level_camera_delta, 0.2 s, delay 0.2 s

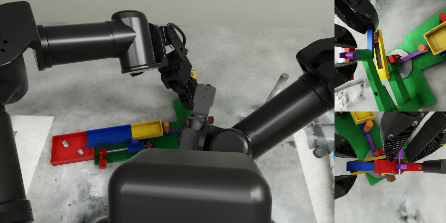R 89 699 411, 13 85 51, 96 1 -27, 29. L 87 628 483, 48 87 -14, 28 0 96, 26. Camera 833, 0 81 59, 100 0 0

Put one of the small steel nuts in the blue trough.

R501500502500501500507 L499500501500499500507
